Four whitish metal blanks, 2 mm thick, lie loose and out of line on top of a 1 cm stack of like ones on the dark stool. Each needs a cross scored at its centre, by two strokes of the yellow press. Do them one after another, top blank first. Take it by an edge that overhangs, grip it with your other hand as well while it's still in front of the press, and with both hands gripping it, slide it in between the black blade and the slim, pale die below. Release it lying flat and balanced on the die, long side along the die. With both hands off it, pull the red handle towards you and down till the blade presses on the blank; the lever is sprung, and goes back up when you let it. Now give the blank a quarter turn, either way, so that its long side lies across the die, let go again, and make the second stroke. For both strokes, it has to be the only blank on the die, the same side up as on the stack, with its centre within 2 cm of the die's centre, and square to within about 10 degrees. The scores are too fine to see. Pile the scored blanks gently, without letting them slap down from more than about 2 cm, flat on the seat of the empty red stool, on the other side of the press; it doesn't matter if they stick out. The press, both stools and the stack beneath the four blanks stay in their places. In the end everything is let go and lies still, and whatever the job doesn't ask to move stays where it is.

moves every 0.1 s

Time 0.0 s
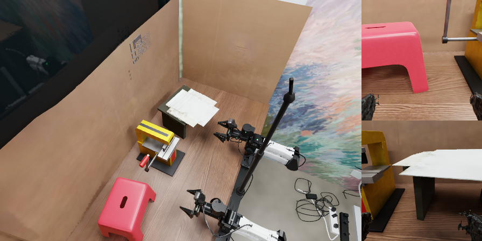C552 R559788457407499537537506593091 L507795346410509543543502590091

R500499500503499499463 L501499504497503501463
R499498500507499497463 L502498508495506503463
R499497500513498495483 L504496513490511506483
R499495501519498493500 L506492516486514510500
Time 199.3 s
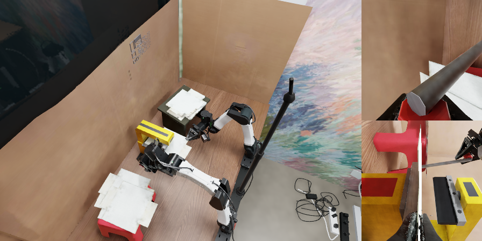C552 R512794436431500427500400500002 L451759382433565536558576471029

R506498493500495501499
R505499495500497501499
R501499498
hold
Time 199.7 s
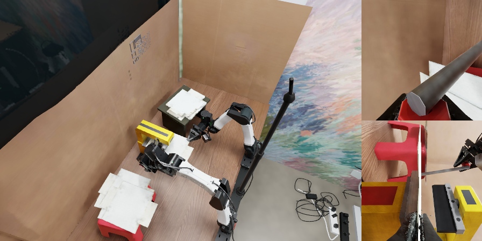C552 R514794435435499424500400501002 L451759382433565536558576471029

R498500501
R498500501
R498500502
R497500502
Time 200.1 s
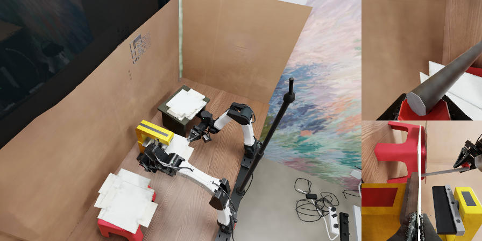C552 R514794434436499424500400501002 L451759382433565536558576471029

R497499502
R498499502
R499499501
hold
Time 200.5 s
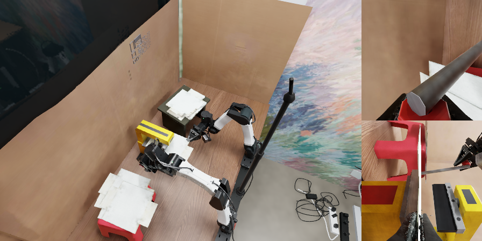C552 R514794435434499425500400501002 L451759382433565536558576471029

hold
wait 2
R500499500501500500540
R500499500501500500540 L500499500
R500499500500500500535
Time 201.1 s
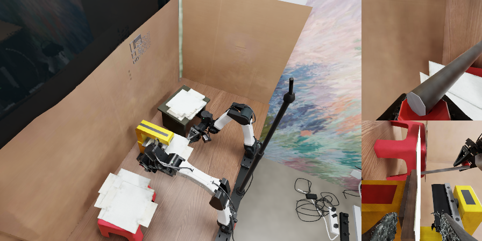C552 R514793435434499425502400499044 L451759382433565536558576471029

R500500500500500499514
R507501507499499498506 L506501497500500501500
R514501514 L512502494501499502500
R518500516500501500500 L524504488501499504500
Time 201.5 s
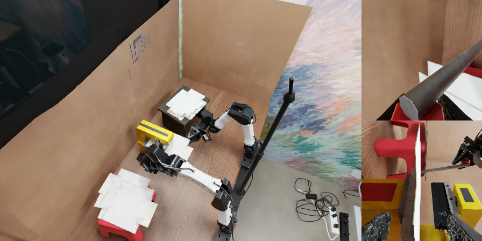C552 R515793437433500426501400499053 L452760381432563537556578472029

R521501517500502499500 L534508483501499504500
R517503509 L529508486
R512503504499505499500 L528512487501500502500
R508504500499511499500 L528517487501500503500
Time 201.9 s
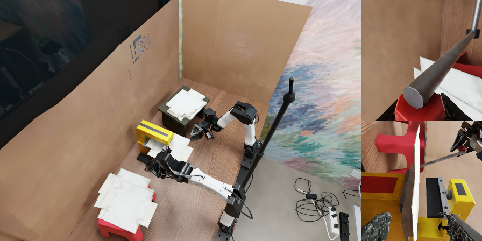C552 R519793439430500428503400498053 L462763376429559539553581474029

R504505501497515498500 L532522486501500503500
R501503498497519497500 L531525486501500503500
R500504492496520496500 L531528487501500503500
R500503491496520497500 L528527488
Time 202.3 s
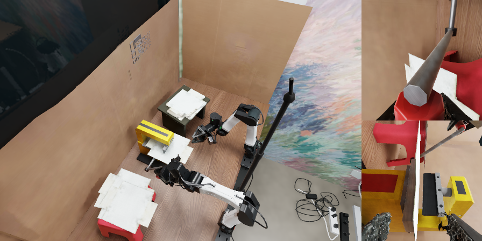C552 R521793436421499438503400497053 L471769371426554540548584477029

R500503494497520498500 L526529489500499502500
R500506495496520497500 L524531490500499503500
R501505493496520497500 L526536489500499503500
R500505499496516497500 L518527493
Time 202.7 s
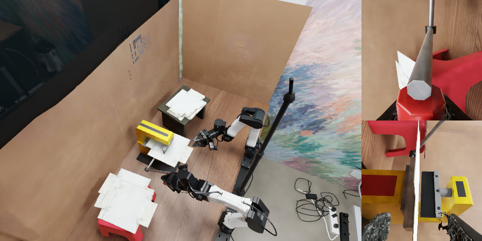C552 R522793430412499453502400498053 L480779365423549541545587479029

R501504501497518498500 L516529494500500501500
R503505500497520498500 L516532495501500503500
R505505496497519498500 L518538494
R506504498497522498500 L516541496499500500500
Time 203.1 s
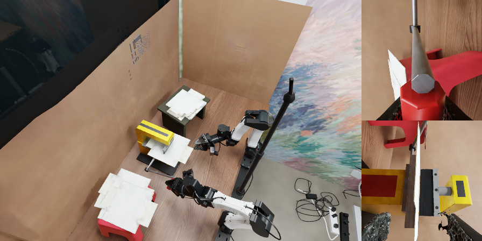C552 R524793425406499465502400498053 L485788363421545542541589481029

R508505499497524498500 L513541498500500501500
R506505505497520498500 L510532499
R504508511497519498500 L510532499498500497500
R504508511497516498500 L509532500498500497500
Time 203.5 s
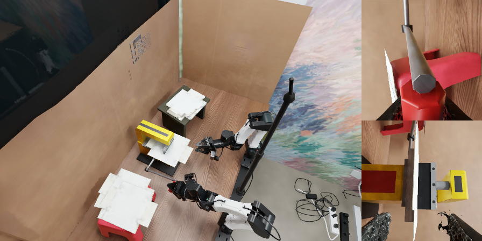C552 R526792423402498479502400498053 L486794362419540543537592483029

R506508506497513498500 L511539499497501495500
R506506506497511498500 L512545498496501492500
R505504506497510499500 L513549498494501490500
R504504506498507499500 L512548498493501489500
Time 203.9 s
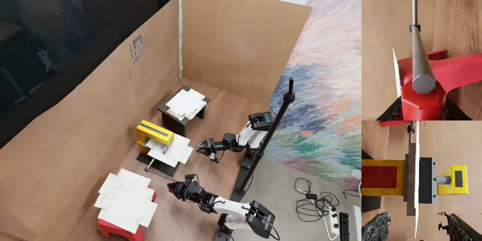C552 R527793422401498489502400498053 L486794362416531544529595488029

R503506505498506498500 L513549497493501488500
R504506504498505498500 L514551497493501487500
R504505502498504498500 L515554497492501487500
R504507502498504498500 L515557496492501486500
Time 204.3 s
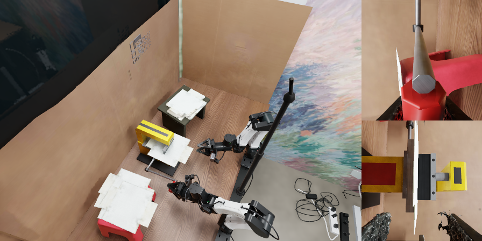C552 R528792422400497492503400498053 L486793362415528544526596490029

R504508502498504498500 L516560496491501485500
R504509502498503497500 L517563495490501484500
R503508502498503497500 L517562495490501483500
R502508502498502497500 L516560496490501483500
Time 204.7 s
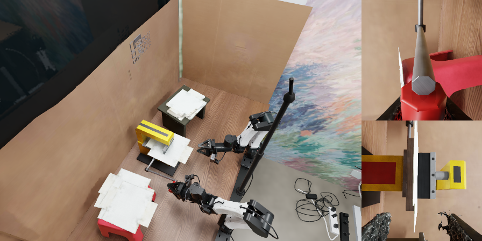C552 R528792422400497495503400498053 L486793362414526545524597491029

R502508502498501497500 L517559496490501483500
R502508503498501497500 L517559495490501483500
R502508502498501498500 L517559495490501483500
R502506502 L517559495490501483500
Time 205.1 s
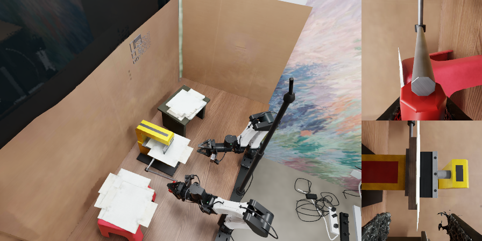C552 R529793422400498495502400499053 L486793362414526545524597491029

R501505502 L517559495490501483500
R500504501 L517559495490501483500
R500503500 L517559495490501483500
L517559495490501483500
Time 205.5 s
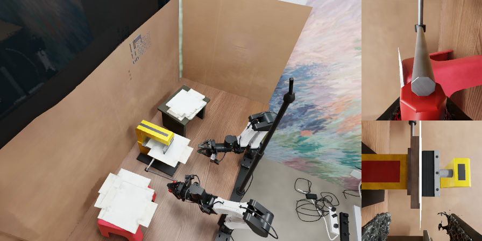C552 R529794422400499496501400500053 L486793362414526545524597491029

L517559495490501483500
L517559495490501483500
L517559495490501483500
L515550496490501483500
L513542497490501483500
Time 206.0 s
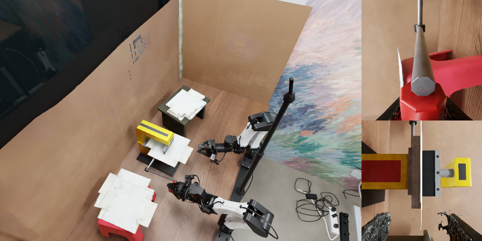C552 R529795422400499496501400500053 L486794362415528544526596490029

L511529498490501483500
L507515500491501485500
L505511501493501487500
L502498503495501491500
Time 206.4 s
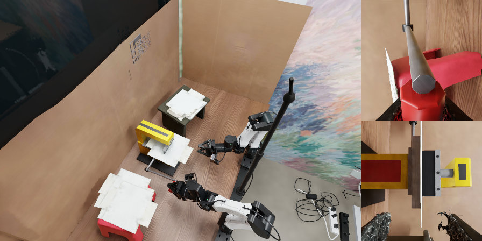C552 R529795422400499496501400500053 L487794362419541542537591483029

L498486505497501493500
L493474508498501495500
L488465511499501497500
R494500499 L481458516500502498500
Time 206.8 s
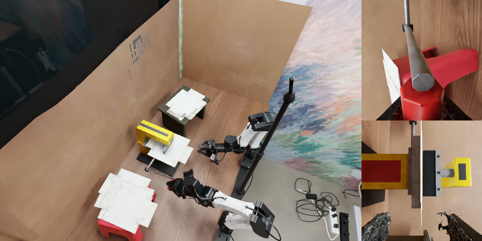C552 R529795422400499496501400500053 L486789362422549540544587478029

R488499498 L477459517499502497500
R484498498 L477463517499502496500
R477491497 L474466517500502496500
R473490497 L471467518500502496500
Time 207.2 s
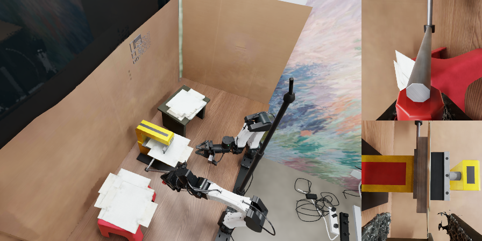C552 R525797422400502496498400500053 L478776367425554538548584476029

R474490498 L473472517500502497500
R477490499 L472474518499501497500
R479490500 L470475519499501495500
R484491500 L476481515499501497500
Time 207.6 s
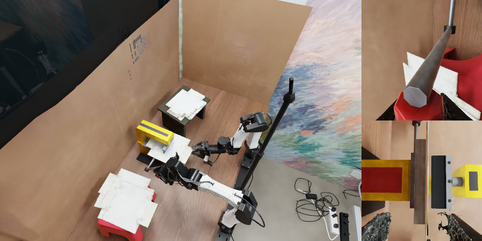C552 R519796421400501496499400500053 L469767371427557537551582474029

R489492500 L474483516500501497500
R493494501 L472484517499502496500
R494494501 L469484519500502496500
R493493501500500501480 L470488518499502496500
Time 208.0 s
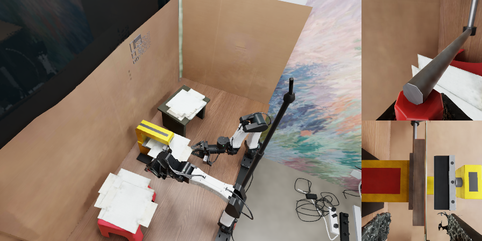C552 R518796421400501496499400500048 L461762376429561536555579473029

R493494501500500501480 L473491517499501497500
R495494501500500501491 L474492516500501498500
R497496500 L482495512
R499498499500499501466 L485497510500501498500
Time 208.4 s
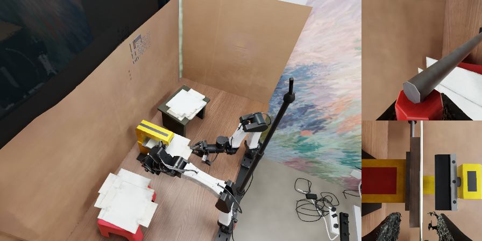C552 R516795421400500497500400500022 L454759379431563535556578472029

R500498499500499500466 L486498509
R500499499500499500490 L487499509
R501497499 L491502507
R502495499 L494503506
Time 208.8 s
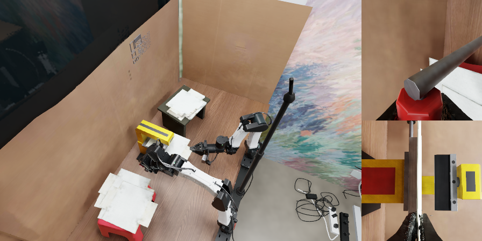C552 R516794421400500496500400500002 L452758380431563535557577472029

R503492499501499501500 L495502505
R503490499 L495502505
R504488499 L495502505
R503488499 L495502505
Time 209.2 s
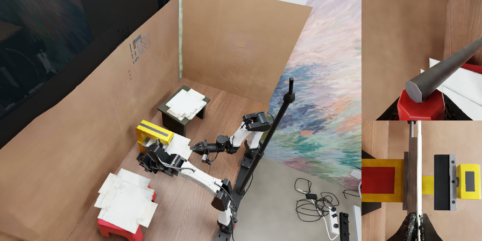C552 R517793421400501496499400500002 L451759381431564535557577472029

R502489499 L496502504
R502490499501500503499 L498500503
R502490499501500503499 L499498502
R502491499501500503499 L500498501
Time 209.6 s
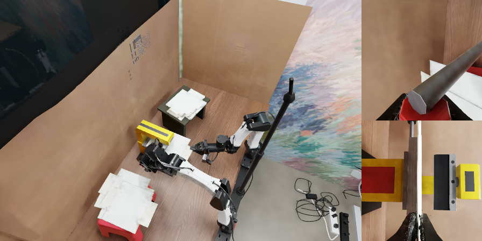C552 R517793421400502496498400500002 L451759382432564536557577472029

R501491499501500503499
R501491499500500503499
R501491500500500503499
R501492500500500503499
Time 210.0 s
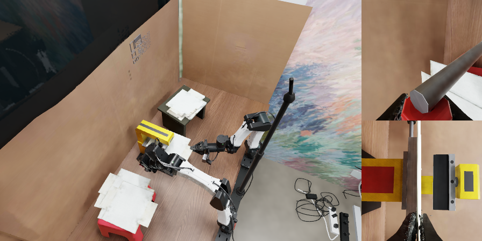C552 R517793421400502496498400500002 L451759382432564536557577472029

R501493500
R501493500
R501494501
R501495501
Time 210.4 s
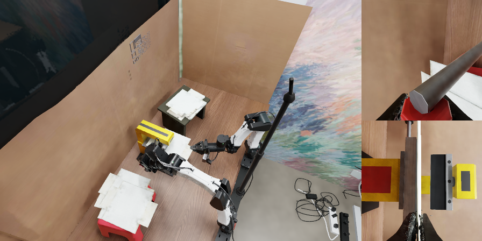C552 R517792421400501496500400499002 L451759382432564536557577472029

R500498500
hold
hold
hold
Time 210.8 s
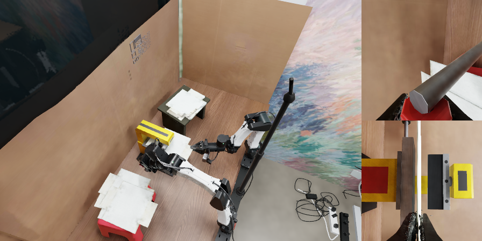C552 R517791421400499496501400500002 L451759382432564536557577472029

hold
hold
hold
hold
R500502500
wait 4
R508502495
R517502491
R527501483
R532495479500500502499
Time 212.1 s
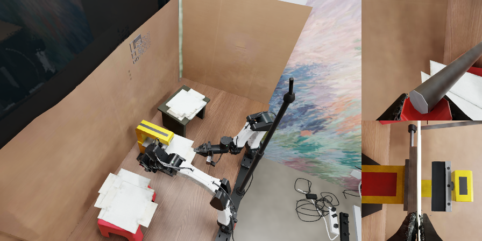C552 R522793418400501493499400499002 L451759382432564536557577472029

R530495482
R529496484499502501499
R529497483499503500499
R530497481499502500499
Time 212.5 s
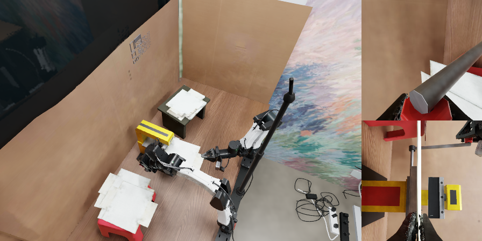C552 R534792406401500486500400499002 L451759382432564536557577472029

R520497491499504500499
R516495490499504501499
R516496484499503500499
R520497475500499499499
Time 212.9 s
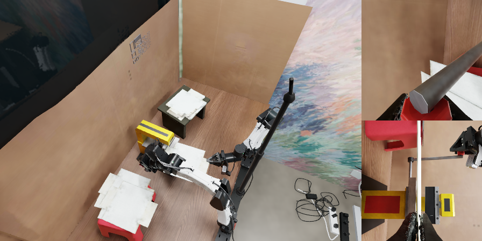C552 R541791397402499482501400499002 L451759382432564536557577472029

R515497481
R506491480499500500499
R498487475498500501499
R494482465498497501499
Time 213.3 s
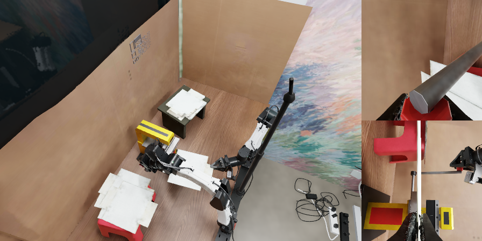C552 R545791388403501476500400497002 L451759382432564536557577472029

R494482470498497501499
R488481471498497501499
R481483469498498501499
R476482462499496500499
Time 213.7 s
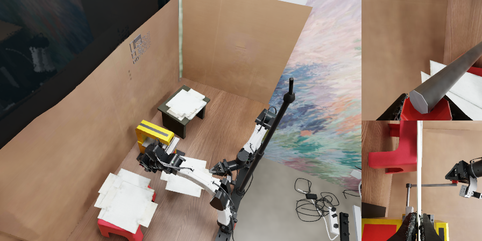C552 R541787379404500473500400498002 L451759382432564536557577472029

R481483469498496501499
R479482470498496501499
R473483469498497501499
R468481465499497501499
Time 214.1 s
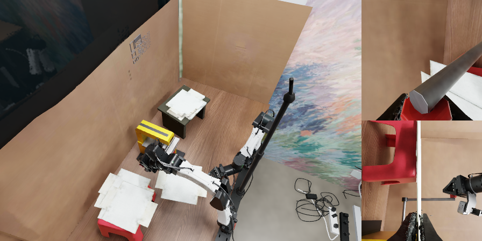C552 R534783369405500468501400498002 L451759382432564536557577472029

R475484475
R474484477
R469485477499499501499
R462484473
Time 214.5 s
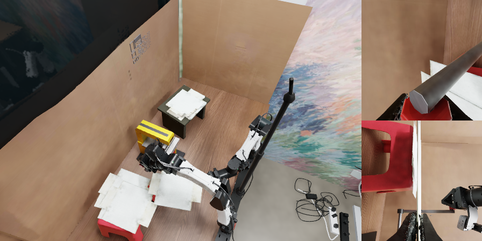C552 R525781361406500467501400499002 L451759382432564536557577472029

R471485479
R470486481
R465486481499501501499
R458485480499502501499
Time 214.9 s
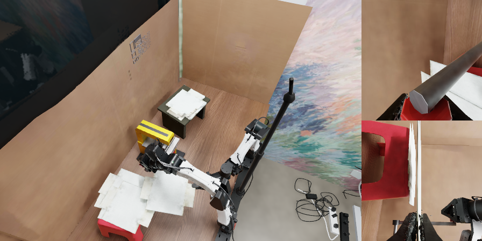C552 R515779355406500467500400498002 L451759382432564536557577472029

R468487485
R467487487498503501499
R463488486498504501499
R456488485498505501499
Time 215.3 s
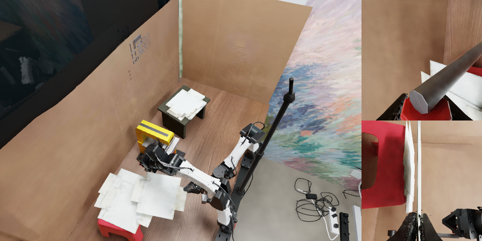C552 R504778351405500470500400498002 L451759382432564536557577472029

R466489491499504501499
R465490493499505501499
R461490493498506502499
R454490492498507502499
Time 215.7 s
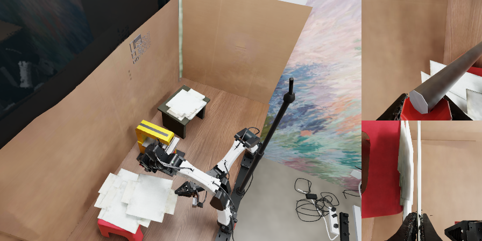C552 R493778347404500473500400499002 L451759382432564536557577472029

R465492496499506501499
R464495499499507501499
R461495499499508502499
R456495498498509502499
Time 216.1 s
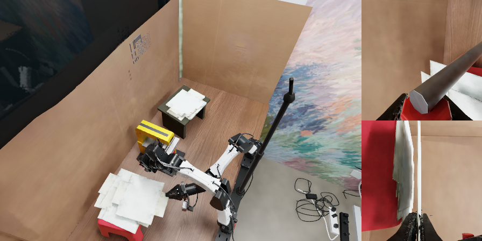C552 R481779345403500477500400499002 L451759382432564536557577472029

R466496502499508501499
R474500504499507501499
R479501503499506502499
R480502502499506502499
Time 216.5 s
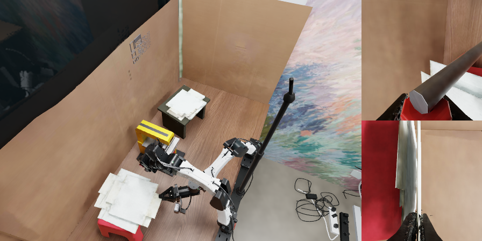C552 R473783344402501481499400498002 L451759382432564536557577472029

R482503502499506502499
R486498504499505502499
R490495505498504502499
R492497506498504502499
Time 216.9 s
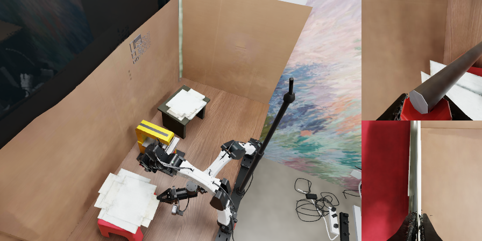C552 R471786344402501482499400499002 L451759382432564536557577472029

R492500505498504501499
R493502504499504501499
R493503504499504500499
R493506504499504500499
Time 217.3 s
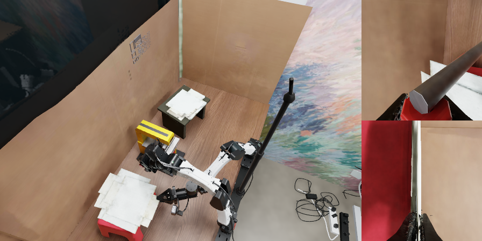C552 R471787344402500483500400499002 L451759382432564536557577472029

R494505504499504500499
R494505504500504500499
R494504505500504499499
R494504505500504499499
R494503505500503499499
